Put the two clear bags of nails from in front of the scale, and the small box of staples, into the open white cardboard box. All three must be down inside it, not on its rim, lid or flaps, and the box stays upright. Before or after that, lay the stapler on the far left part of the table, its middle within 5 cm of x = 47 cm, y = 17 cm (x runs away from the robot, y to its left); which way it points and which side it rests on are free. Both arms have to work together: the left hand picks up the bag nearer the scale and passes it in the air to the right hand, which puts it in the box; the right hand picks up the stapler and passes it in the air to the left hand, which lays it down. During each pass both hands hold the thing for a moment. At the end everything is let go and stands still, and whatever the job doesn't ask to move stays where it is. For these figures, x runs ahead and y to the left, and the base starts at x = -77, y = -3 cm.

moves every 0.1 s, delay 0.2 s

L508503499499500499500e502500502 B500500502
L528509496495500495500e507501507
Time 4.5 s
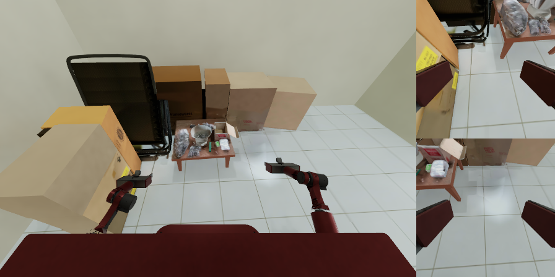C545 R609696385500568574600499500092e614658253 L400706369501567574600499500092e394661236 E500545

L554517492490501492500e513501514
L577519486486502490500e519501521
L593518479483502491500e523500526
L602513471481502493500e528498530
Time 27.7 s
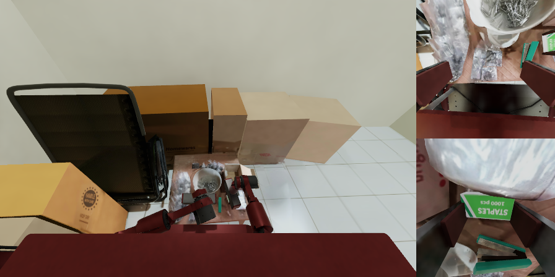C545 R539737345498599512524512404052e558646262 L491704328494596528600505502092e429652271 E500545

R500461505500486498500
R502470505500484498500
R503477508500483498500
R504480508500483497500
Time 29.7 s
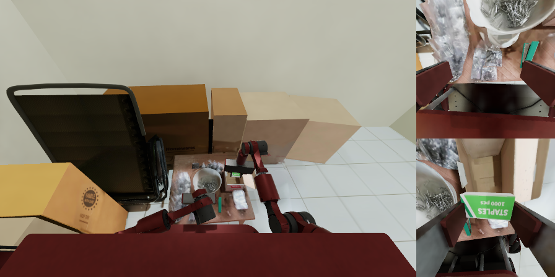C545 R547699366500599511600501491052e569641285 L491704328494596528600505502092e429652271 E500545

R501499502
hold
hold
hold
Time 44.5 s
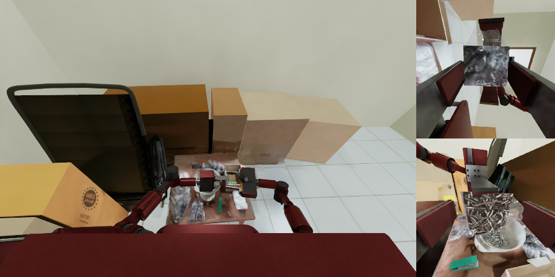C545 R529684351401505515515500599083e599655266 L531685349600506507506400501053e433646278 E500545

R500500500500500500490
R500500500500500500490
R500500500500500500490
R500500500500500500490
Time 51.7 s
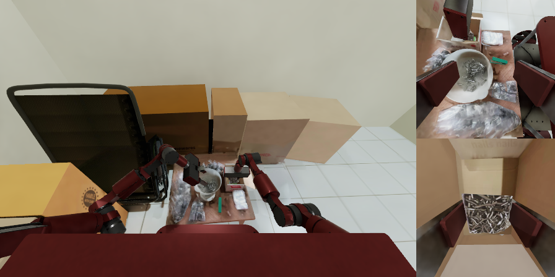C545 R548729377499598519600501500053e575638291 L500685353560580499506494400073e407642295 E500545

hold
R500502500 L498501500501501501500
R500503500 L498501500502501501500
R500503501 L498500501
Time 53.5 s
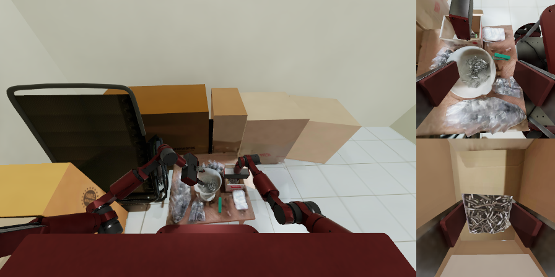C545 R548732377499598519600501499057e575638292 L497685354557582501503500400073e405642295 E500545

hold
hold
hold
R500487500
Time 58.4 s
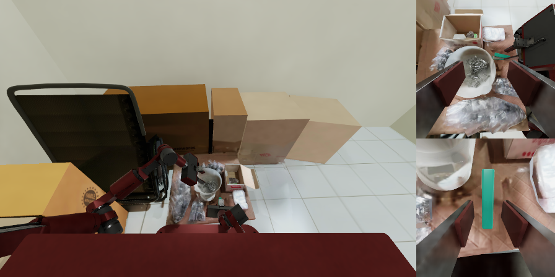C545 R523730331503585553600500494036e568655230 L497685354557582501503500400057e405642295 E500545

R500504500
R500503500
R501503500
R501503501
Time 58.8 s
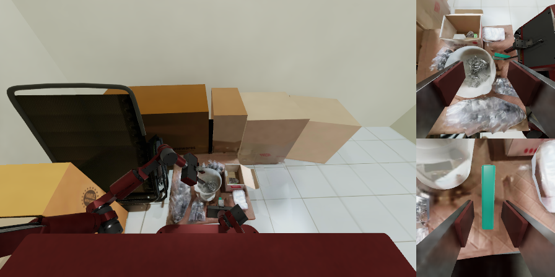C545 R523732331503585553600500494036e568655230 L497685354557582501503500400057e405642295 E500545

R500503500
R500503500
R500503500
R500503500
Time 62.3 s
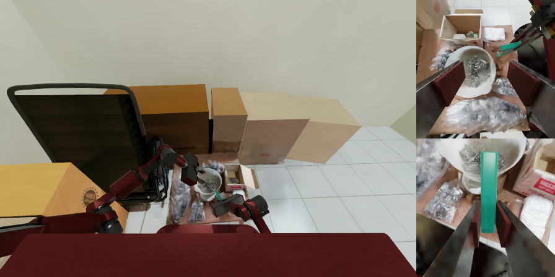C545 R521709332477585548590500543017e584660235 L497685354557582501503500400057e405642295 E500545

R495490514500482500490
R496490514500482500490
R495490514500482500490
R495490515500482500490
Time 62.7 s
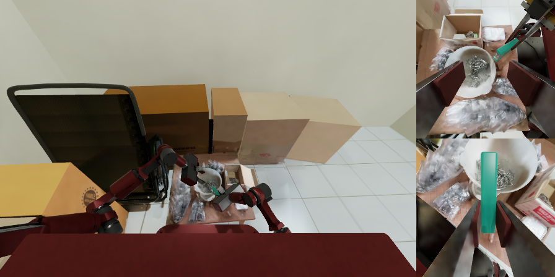C545 R518704338463585538572500570017e593660250 L497685354557582501503500400057e405642295 E500545

R495490514500482501490
R495490514500483501490
R495490514500483500490
R495490514500482500490
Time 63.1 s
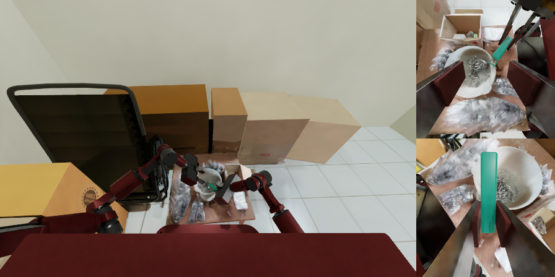C545 R516700343455585528553500585017e597657263 L497685354557582501503500400057e405642295 E500545

R495490514500482500490
R495489514500482500490
R495490513500482500490
R494489515500482500490
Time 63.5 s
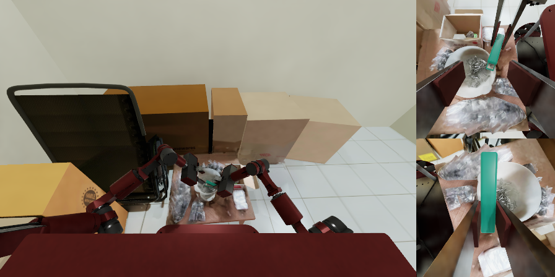C545 R514696349448585513523500597017e597651279 L497685354557582501503500400057e405642295 E500545

R492487512500485500490
R488483511500487500490
R485484505500493500490
R484483503
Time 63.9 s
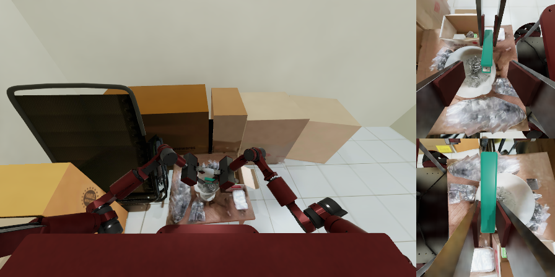C545 R512692354447585501502500600017e595645290 L497685354557582501502500400057e405642295 E500545

R491491500
R498498500
hold
hold
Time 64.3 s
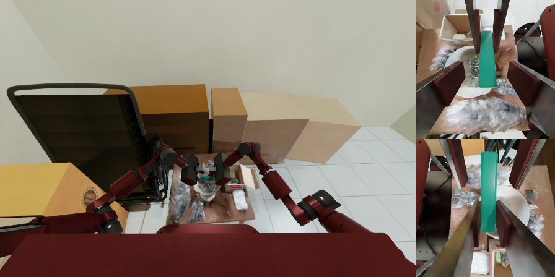C545 R505686354447585499497500600017e591641294 L497685354557582501503500400057e405642295 E500545

hold
L500500500500500500493
L500500500500500500493
L500500500500500500487
L500500500500500500487
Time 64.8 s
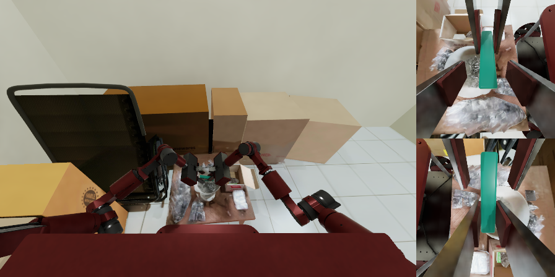C545 R505686354447585499497500600016e591641294 L497685354557582501502500400051e405642295 E500545

L500500500500500500487
L500500500500500500487
L500500500500500500487
L500500500500500500487
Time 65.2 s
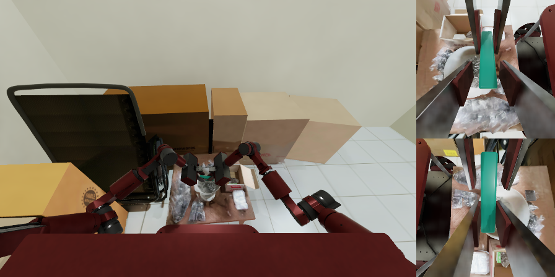C545 R505686354447585499497500600016e591641294 L497685354557582501502500400032e405642295 E500545

L500500500500500500487
L500500500500500500489
L500500500500500500490
L500500500500500500494
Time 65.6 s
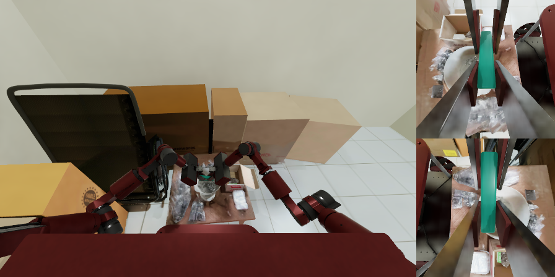C545 R505686354447585499498500600016e591641294 L497685354557582501502500400017e405642295 E500545

L500501500500500500494
L500500500500500500494
hold
hold
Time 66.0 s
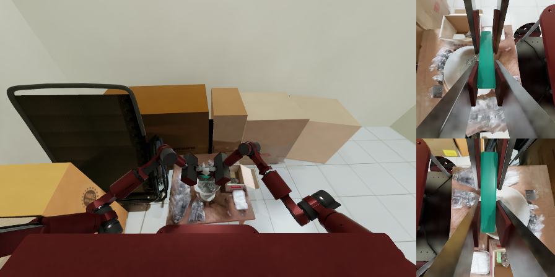C545 R505686354447585499498500600016e591641294 L497685354557582501502500400017e405642295 E500545

hold
R501500500500500500540
R500500500500500500540
R499500500500500500540
R500500500500500500522
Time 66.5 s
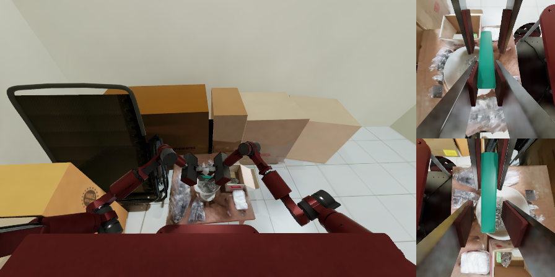C545 R505686354447585499497500600056e591641294 L497685354557582501502500400017e405642295 E500545

R501500500500500500506
hold
hold
hold
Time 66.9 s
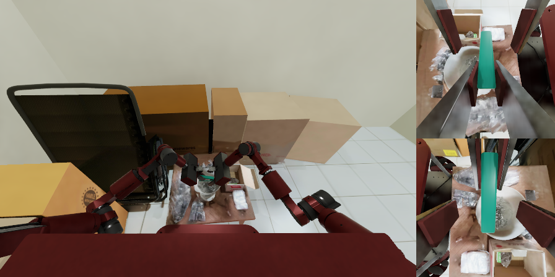C545 R505686354447585499497500600077e591641294 L497685354557582501502500400017e405642295 E500545

R504498500 L494500501
R509496500 L488499501500499500490
R510497499499502500500 L487500502500497500490
R509498498498505499500 L488501503500495500490
R505502495497508498500 L489503506501493500490
R501506493497510498500 L489505507501491500490
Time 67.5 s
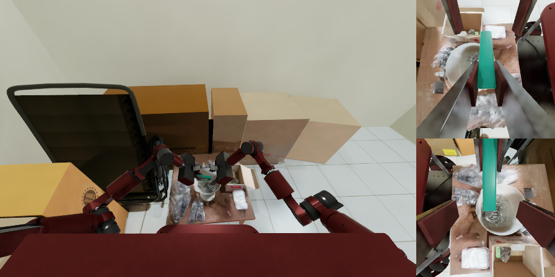C545 R509684354447585500501501600077e593642293 L492684355557582503506500400016e402643293 E500545

R498508492497511498500 L490506508500489499490
R497508492496511499500 L492507509500488499490
R498508492496510499500 L493507509500487500490
R497509492497510498500 L493507509501487500490
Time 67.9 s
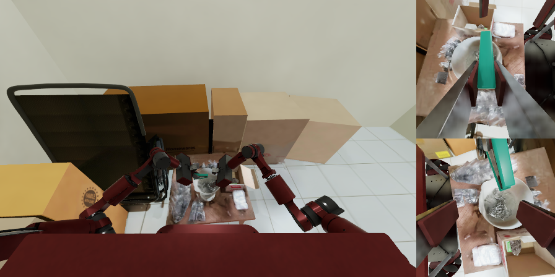C545 R510687351450587503518506598077e593645289 L488687358556582513522501402016e400646288 E500545

R496508492497511498500 L493507509501488499490
R497508493496511498500 L493507509500488499490
R497508493496510498500 L493507510500487500490
R497508492496511498500 L493507510501487500490
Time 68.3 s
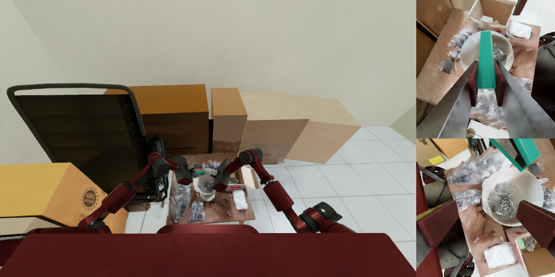C545 R509691348454588507534511593077e590647285 L484690363553581525541501409016e402650282 E500545

R497508492497511498500 L493507509501487500490
R497508492497510498500 L493507509500487499490
R496508492496510498500 L494507509500488499490
R496508492496511498500 L493507509501488500490
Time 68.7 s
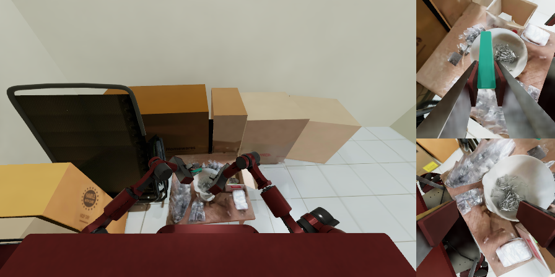C545 R508695344458590509549514586077e587649280 L481692367547581536559502419016e406652276 E500545

R497508492496511498500 L493506509501487500490
R497508492496510499500 L493507509500487499490
R497508492497510499500 L493507509500488499490
R497508492497511498500 L493507509501488500490
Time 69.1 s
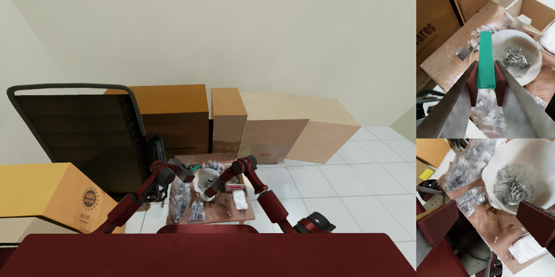C545 R506698341461592510562517577077e584650277 L478695371540580544572502430017e410654272 E500545

R497508493496511498500 L493507509501487500490
R496508492496510498500 L493507509500487500490
R496508492497510498500 L494506509500488499490
R497508492497510498500 L494506510501488499490
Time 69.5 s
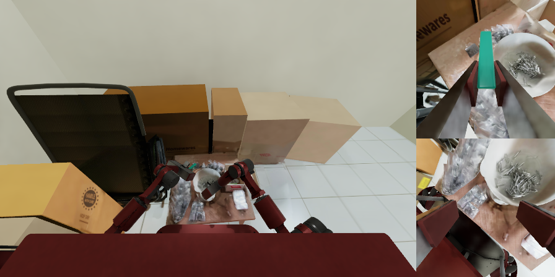C545 R505701338466593512574519564078e580651273 L474698375531580552584502446017e417655268 E500545

R497508493496510498500 L493507509501488500490
R496508493497509499500 L493506509500488500490
R496508493497508499500 L493507509500489500490
R496508493497509498500 L494507509501490500490
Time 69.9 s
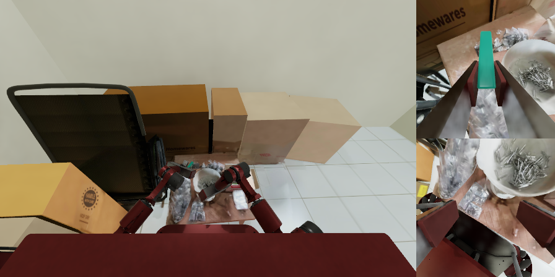C545 R504704335470595512584520551078e576652269 L471701379522579557593502463017e424655266 E500545

R496508493497508498500 L494507509500490499490
R496509492497507499500 L494507509500491499490
R496509493498508499500 L494508509501492500490
R496508494498507499500 L494507509501493500490
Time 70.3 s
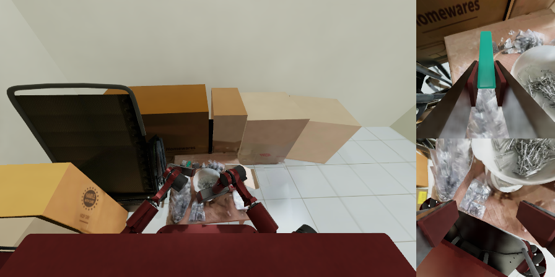C545 R502708332474596511590520538078e572651266 L468705383512579560598501479017e430653266 E500545

R496508494498506499500 L494507509500494500490
R496509494498506499500 L494508509500495500490
R495509494498506499500 L494508509500495500490
R495509494498506499500 L494508509500495500490
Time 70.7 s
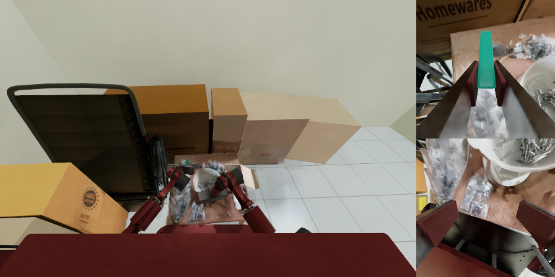C545 R500712329477597510594520528078e569651264 L465708387506579562599501489017e432651268 E500545

R495509494498505499500 L495508509501496500490
R496508495498505499500 L495507508501496500490
R496508495498505499500 L495508508500497500490
R495509495498504499500 L495509508500498500490
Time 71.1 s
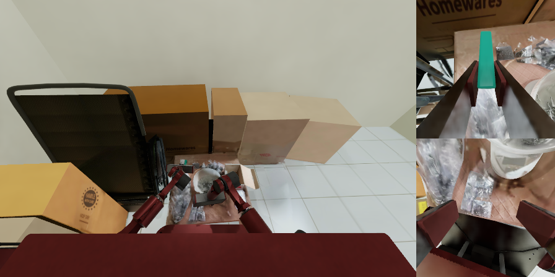C545 R498716327479597509596519520078e566651262 L462712390502578562600501495017e433650271 E500545

R495509495499504500500 L494509509500498500490
R495508495499505500500 L494509509500497500490
R495509494498505499500 L494509509
R495509495498504499500 L495508508500498500490
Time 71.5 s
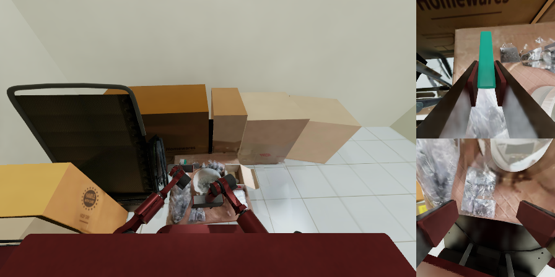C545 R496719325480598509597518513078e564650261 L461715393500578562600500500017e433648274 E500545

R496509495499503499500 L496509508
R497509496499502500500 L496510508501499500490
R497509497499502500500 L496510508501498500490
R498509496500503499500 L497509507
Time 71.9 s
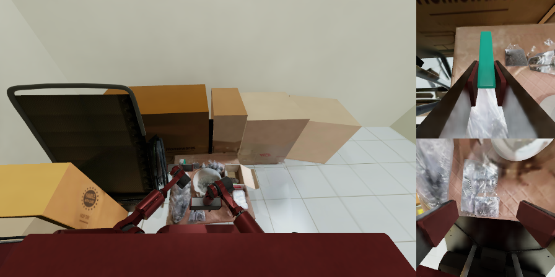C545 R495723323482598507598517507078e562649260 L459720397498578562600500503017e433646279 E500545

R499505497 L498505505
R499502499 L498505504
R499502500 L499507505500499500490
R500502500 L499507504
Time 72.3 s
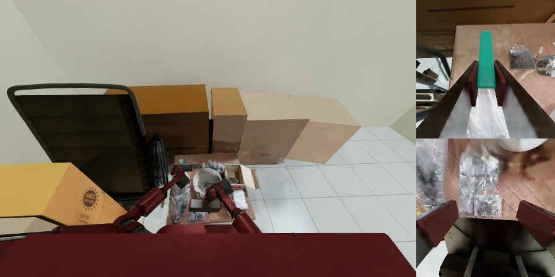C545 R494726321483598507598517503078e561649259 L458724399497578563600500504017e432644283 E500545

R500502500 L499506505
R500501499 L499506504
R500501499 L498505504
L499503502
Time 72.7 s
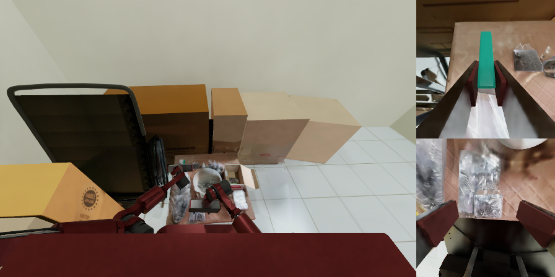C545 R494727321483598507599517503078e561649259 L457727401497578563600500505017e432643286 E500545

R500503500 L500503502
R500504500 L500504502
R500504499499501500500 L500503502
R500503499 L500503502
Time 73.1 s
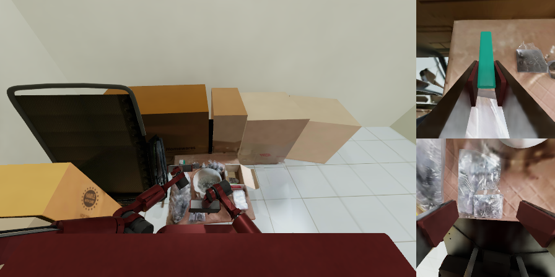C545 R494728321483598507598517503078e561649259 L457728402497578563600500505017e431642288 E500545

R500503500 L499503502
R500503500 L499503502
R500503499 L500503502
R500502499 L500502502
